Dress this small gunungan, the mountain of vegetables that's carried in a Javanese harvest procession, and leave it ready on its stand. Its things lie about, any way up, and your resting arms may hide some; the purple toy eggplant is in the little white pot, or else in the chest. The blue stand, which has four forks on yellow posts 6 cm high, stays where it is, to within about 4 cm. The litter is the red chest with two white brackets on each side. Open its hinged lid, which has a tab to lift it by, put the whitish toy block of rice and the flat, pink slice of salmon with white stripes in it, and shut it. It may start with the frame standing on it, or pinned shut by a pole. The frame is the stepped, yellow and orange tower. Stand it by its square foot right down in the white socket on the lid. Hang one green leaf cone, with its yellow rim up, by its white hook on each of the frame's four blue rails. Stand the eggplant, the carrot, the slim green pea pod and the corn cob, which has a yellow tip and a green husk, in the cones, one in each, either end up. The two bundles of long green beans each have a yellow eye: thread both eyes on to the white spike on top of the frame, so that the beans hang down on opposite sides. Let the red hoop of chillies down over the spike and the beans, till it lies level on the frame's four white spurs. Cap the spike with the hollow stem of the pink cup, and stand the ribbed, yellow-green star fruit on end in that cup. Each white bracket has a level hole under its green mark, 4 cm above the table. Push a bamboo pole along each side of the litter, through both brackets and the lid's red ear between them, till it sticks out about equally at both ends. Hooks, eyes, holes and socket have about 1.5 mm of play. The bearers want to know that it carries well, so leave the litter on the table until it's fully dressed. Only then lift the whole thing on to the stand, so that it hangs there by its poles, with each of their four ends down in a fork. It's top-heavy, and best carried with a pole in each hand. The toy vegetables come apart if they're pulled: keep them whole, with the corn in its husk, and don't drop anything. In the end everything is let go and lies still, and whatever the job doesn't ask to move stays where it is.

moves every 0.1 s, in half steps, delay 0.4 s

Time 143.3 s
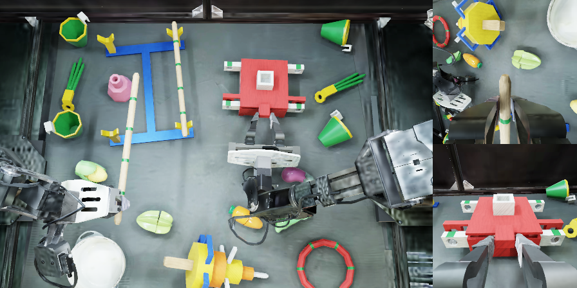C575 R529711323506536593600500493024 L462680267547588497588452496009

R508504503480500498500
R508504503480498498500
R507504501480498498500
R506502499480498500500
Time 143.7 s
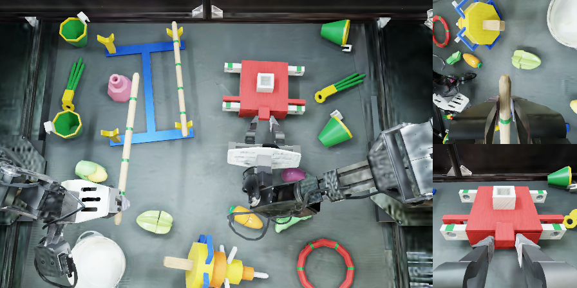C575 R529712322507548587600498493024 L462680267547588497588452496009

R506502498479496502500
R503500497479496502500
R500500496481494502500
R500502496486494502500
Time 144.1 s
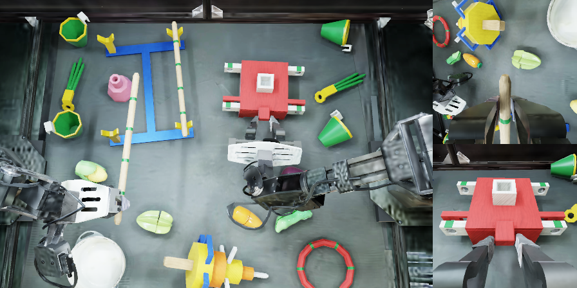C575 R529712322506559581600498494024 L462680267547588497588452496009

R501504497490494502500
R501508497498496501500
R504512498504496498500
R504512498506496498500
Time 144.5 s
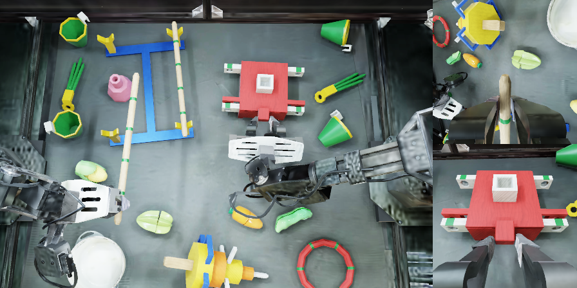C575 R528711321503567574600501495024 L462680267547588497588452496009

R504514500506498498500
R504512500505496496500
R506512499
R506512499
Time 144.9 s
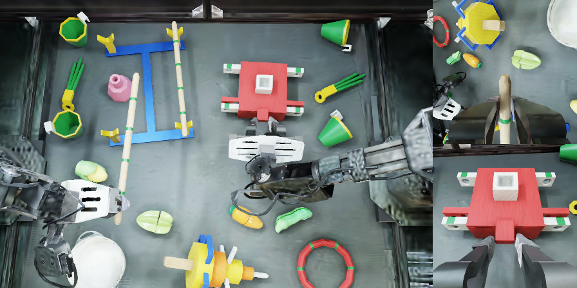C575 R528712321501568574600502496024 L462680267547588497588452496009

R504512500
R506512499
R506512499
R506512499
